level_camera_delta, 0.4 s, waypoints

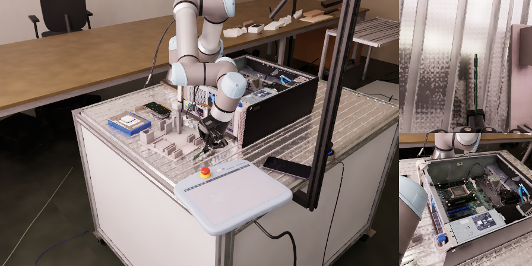R 26 713 1117, -27 93 23, -71 -36 61, 3. Camera 746, 0 50 87, 100 0 0

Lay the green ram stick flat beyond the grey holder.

R510498493501500500510
